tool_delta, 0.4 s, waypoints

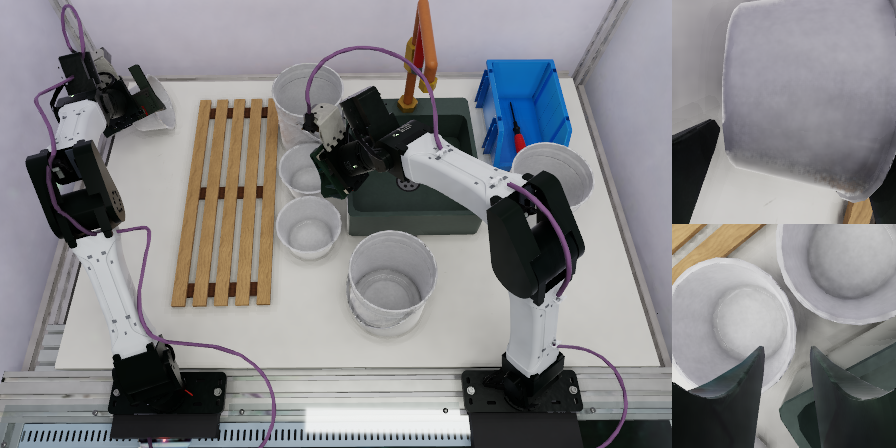R -25 816 532, -65 71 26, 53 17 83, 30. L -443 880 772, 6 67 74, 91 -35 24, 87. Camera 943, -1 88 48, 100 1 0

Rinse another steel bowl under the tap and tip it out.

R499500502500500500501 L510513460497503501501
